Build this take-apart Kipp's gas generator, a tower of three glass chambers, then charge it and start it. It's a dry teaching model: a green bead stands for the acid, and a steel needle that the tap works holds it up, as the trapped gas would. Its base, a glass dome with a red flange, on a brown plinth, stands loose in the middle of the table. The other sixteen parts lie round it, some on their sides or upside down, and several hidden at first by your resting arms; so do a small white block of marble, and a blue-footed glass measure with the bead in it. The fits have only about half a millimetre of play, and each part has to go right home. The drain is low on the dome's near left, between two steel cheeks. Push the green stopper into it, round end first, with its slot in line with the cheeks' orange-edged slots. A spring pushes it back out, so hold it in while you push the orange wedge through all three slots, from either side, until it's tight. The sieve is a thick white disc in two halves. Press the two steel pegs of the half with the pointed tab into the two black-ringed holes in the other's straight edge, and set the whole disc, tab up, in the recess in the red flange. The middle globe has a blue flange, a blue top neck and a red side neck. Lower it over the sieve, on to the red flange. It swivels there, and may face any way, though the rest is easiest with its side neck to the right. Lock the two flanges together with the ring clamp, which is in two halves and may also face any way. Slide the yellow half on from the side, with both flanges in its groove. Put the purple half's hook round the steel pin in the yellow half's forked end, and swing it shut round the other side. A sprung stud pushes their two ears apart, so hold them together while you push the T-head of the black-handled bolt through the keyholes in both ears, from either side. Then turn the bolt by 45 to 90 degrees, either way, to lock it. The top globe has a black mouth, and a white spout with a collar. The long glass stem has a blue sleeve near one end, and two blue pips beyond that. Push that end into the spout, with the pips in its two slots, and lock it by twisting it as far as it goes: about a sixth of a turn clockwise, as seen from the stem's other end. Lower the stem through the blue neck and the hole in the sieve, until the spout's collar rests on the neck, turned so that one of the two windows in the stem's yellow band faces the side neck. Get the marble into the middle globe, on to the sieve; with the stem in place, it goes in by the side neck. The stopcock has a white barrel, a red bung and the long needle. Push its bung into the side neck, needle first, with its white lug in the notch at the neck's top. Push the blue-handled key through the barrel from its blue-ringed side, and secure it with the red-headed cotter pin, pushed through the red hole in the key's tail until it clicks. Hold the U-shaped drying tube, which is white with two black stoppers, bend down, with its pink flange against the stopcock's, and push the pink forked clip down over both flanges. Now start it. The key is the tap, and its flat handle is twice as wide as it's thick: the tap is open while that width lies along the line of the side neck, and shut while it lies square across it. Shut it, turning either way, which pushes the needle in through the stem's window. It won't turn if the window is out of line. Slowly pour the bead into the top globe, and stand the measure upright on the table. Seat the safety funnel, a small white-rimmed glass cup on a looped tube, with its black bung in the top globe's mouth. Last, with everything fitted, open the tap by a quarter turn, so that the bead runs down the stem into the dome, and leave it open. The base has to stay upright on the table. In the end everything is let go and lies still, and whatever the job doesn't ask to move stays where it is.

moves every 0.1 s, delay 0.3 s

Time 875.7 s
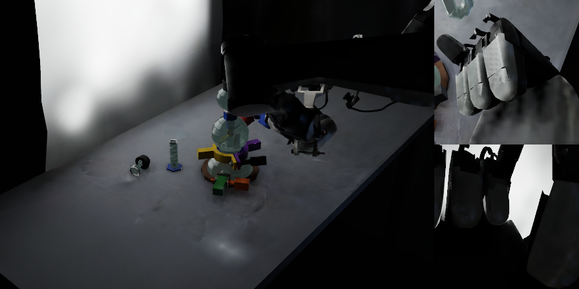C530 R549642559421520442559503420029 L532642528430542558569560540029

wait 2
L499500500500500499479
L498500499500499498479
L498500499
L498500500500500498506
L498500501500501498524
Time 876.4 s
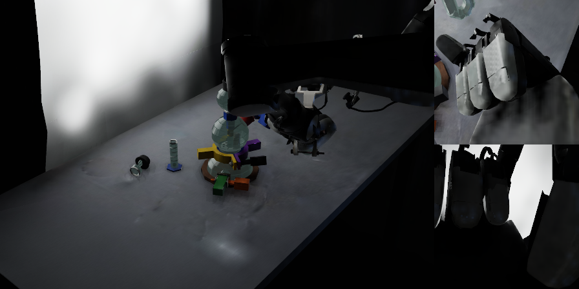C530 R549642559421520442559503420029 L532642528430543558570559541016

L498500502500501498520
L498500504500502499515
L497499507501503500510
L495500508500503500507
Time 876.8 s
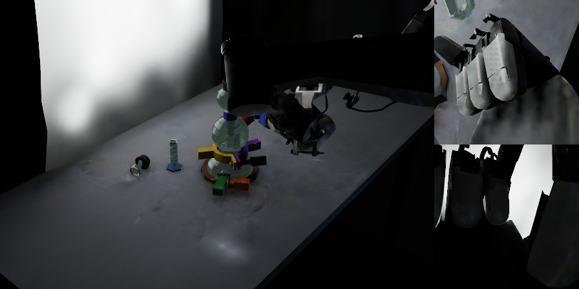C530 R549642559421520442559503420029 L532642528431544558571558541023

L494502507500502500506
L494501506500501500505
L494502506500500500505
L494502506500500500505
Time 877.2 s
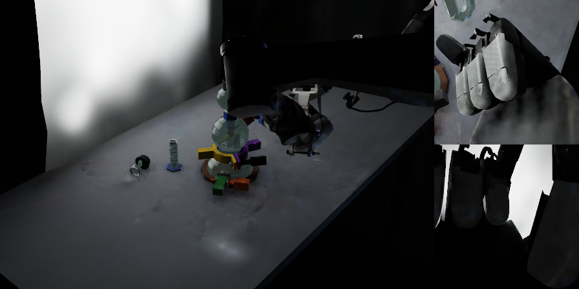C530 R549642559421520442559503420029 L530643530433543560572557539028

L494502505500500500505
L497501503500500500505
L499500502500500500469
L500500501500500500469
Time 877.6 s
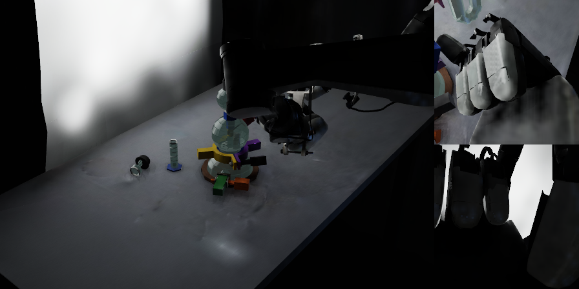C530 R549642559421520442559503420029 L528644532433543560572558539028

L500499501501500500482
L500499501501500500488
L500500500500500500488
L500500500500500500488
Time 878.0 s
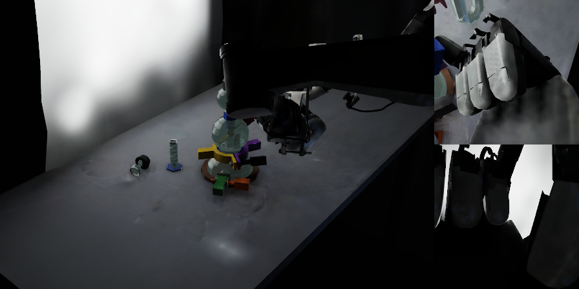C530 R549642559421520442559503420029 L528644532433543560572557539015

hold
hold
hold
hold
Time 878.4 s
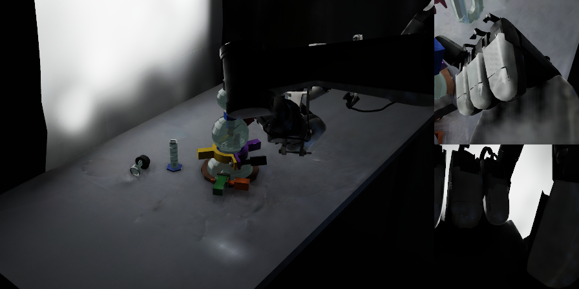C530 R549642559421520442559503420029 L528645532433543560572557539015

hold
hold
L500500500501500498490
L500501499502500496490
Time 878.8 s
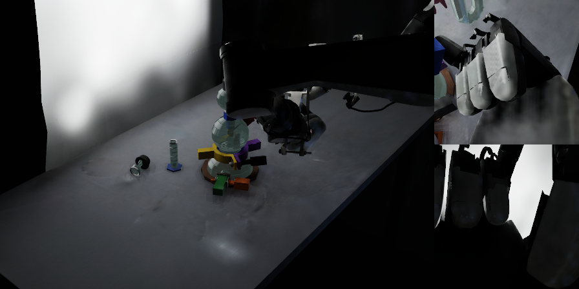C530 R549642559421520442559503420029 L528645532433543560572557539015

L499501499505500492490
L499500499507500488490
L499501499508500486490
L498501499509500486490
L498501499509500486490
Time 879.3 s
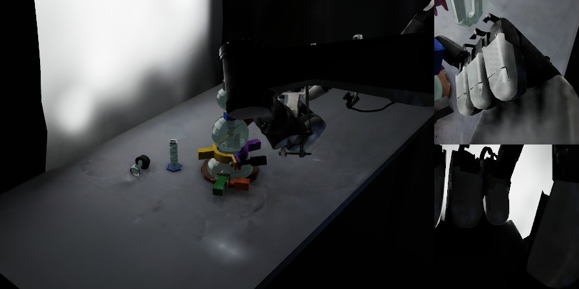C530 R549642559421520442559503420029 L528644532437547562577547543015

L498501499509500486490
L498500499510499485490
L498500499510499485490
L498501499510499485490
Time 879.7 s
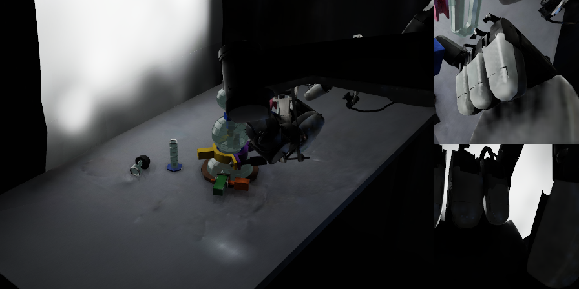C530 R549642559421520442559503420029 L527644532447550568585526547015

L497501500510499485490
L497501500510499485490
L497500500510499486490
L497500499510499486490
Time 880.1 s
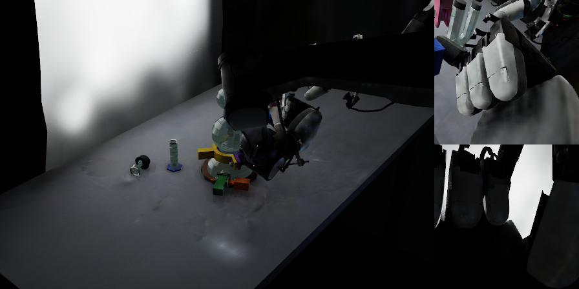C530 R549642559421520442559503420029 L527644532458551575587502549015

L497501499510498485490
L497501499510498485490
L497501500510498485490
L497501500510498486490
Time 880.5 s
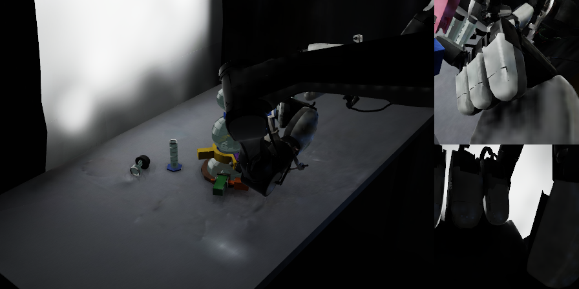C530 R549642559421520442559503420029 L527644531468549581585478547015

L497501500510498486490
L497502499510498485490
L496502499510498485490
L497502500506498492490
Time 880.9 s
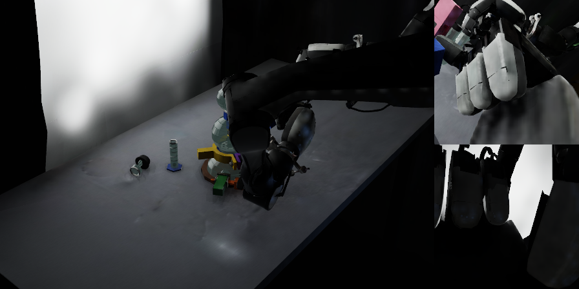C530 R549642559421520442559503420029 L526644531478545587579456543015

L497501500502498498490
L497500500
L496500499
L496500499
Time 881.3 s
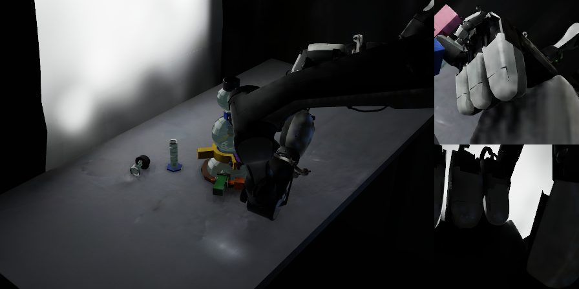C530 R549642559421520442559503420029 L526644531484540590572442539015

L496500500
L497500500
L497500500
L497500500
L498500500
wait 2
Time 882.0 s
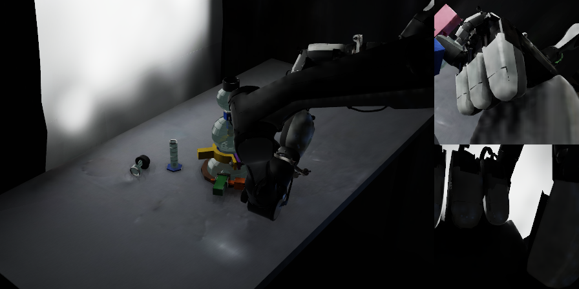C530 R549642559421520442559503420029 L526644531483540590572442539015

L499501500500499500523
L499501500500499500523
L500500499500500500516
L502499499500501500511
L500491493501500500508
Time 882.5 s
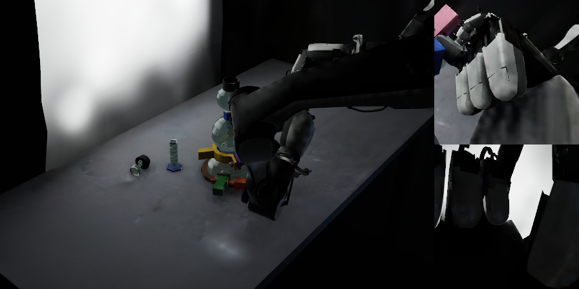C530 R549642559421520442559503420029 L525645531482540590571442541022

L498483488501500500506
L497477482500501500505
L496473479500500500505
L496481486500500500505
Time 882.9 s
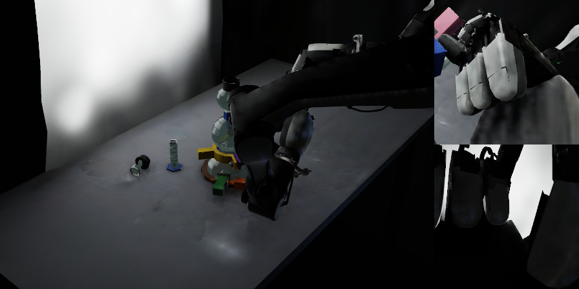C530 R549642559421520442559503420029 L525642529482540590571442540028

L498491494500500500505
L500498499
hold
L502500500
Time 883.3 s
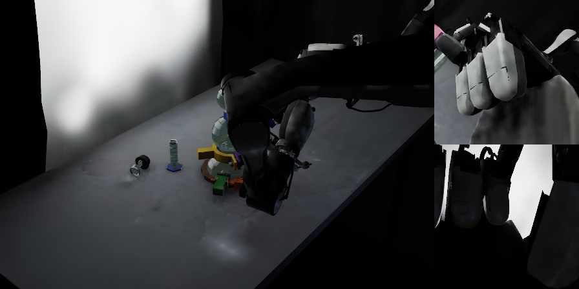C530 R549642559421520442559503420029 L524635524481540590571443540029

hold
L499493498501500504500
L496486497502500507500
L494477493503499513500
L492470490504499517500
L495468489504501518500
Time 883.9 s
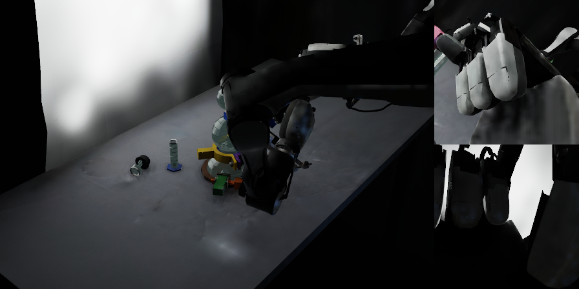C530 R549642559421520442559503420029 L524634523480539590574446539029

L496469488504501519500
L500473488503502519500
L504476488502503519500
L507480488502504519500
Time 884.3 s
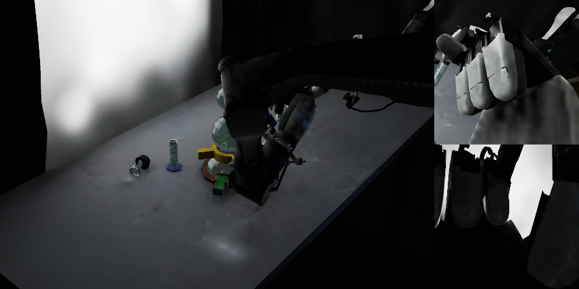C530 R549642559421520442559503420029 L524623519473527592586463536029

L509483487501504518500
L511487487500505518500
L513490487500506518500
L513493487500506517500
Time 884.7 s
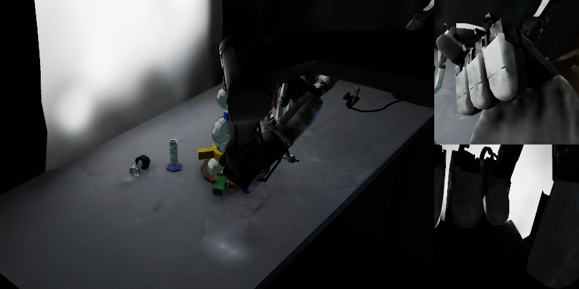C530 R549642559421520442559503420029 L528616515474518595595485529029

L514496487500506517500
L514500486499507517500
L514503486499507517500
L512505486499507517500
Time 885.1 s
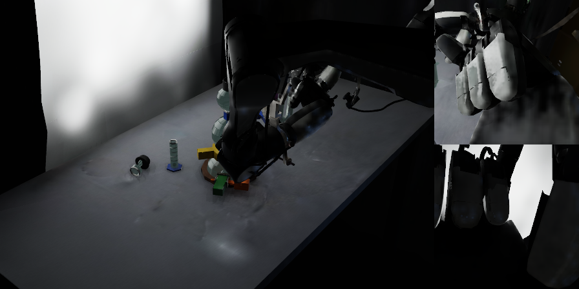C530 R549642559421520442559503420029 L534614509480512597598509519029

L512507485498508517500
L510509485498508517500
L508511485498507517500
L506514485497507517500
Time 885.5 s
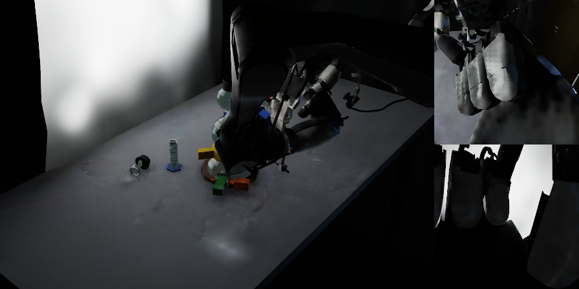C530 R549642559421520442559503420029 L541617503490510599594533506029

L505515485497507516500
L503515485498507516505
L502516485498507517505
L499518485498507517500
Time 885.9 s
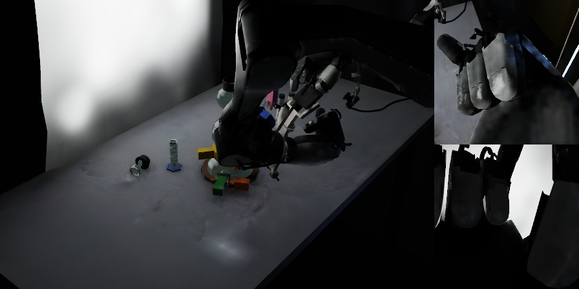C530 R549642559421520442559503420029 L545623496500513599584554493029

L497518485498506517500
L495519485498506517500
L493518485498507517500
L491517487498506515500
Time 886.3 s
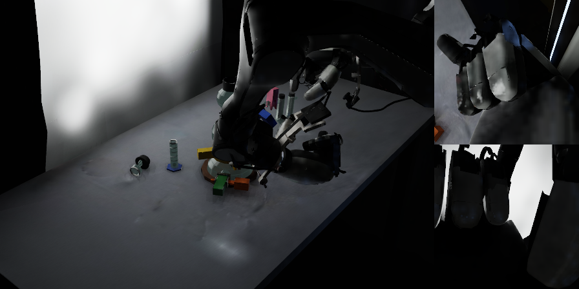C530 R549642559421520442559503420029 L546631489508517598567572482029

L490513491499504513500
L492511493500504511500
L495505496500502506500
L496504498500501504500
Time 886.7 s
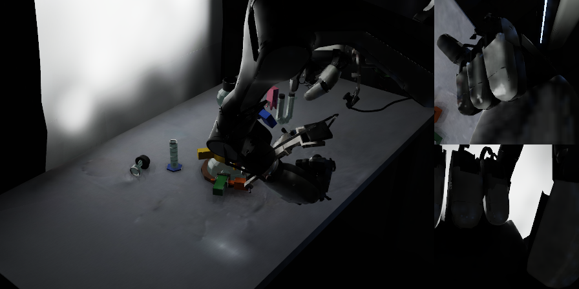C530 R549642559421520442559503420029 L543639484513523597549584474029

L496505497500502505500
L495506496500502506500
L495505497500502505500
L495504497500502504500
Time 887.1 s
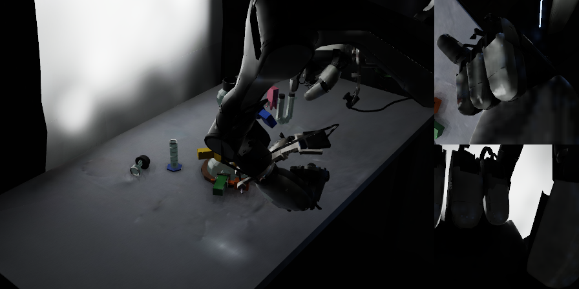C530 R549642559421520442559503420029 L541642482514524596540587472029

L495504497500502504500
L495504498500501505500
L496502499500500503500
L498500500
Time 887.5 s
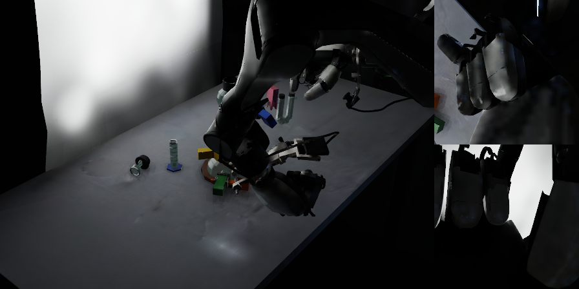C530 R549642559421520442559503420029 L540643480516525595534589471029

hold
hold
hold
L492507496500503507500
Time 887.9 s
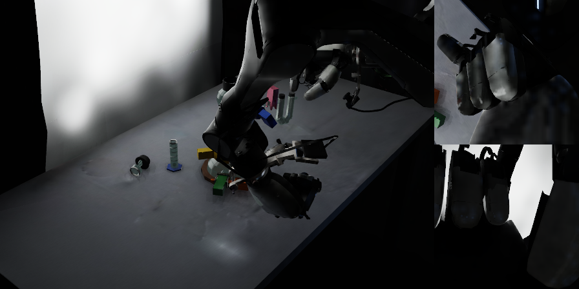C530 R549642559421520442559503420029 L539644480515526595531590471029

L483515491500506515500
L477516490500507518500
L476515492500506517500
L474513494501507517500
L473513495502507517500
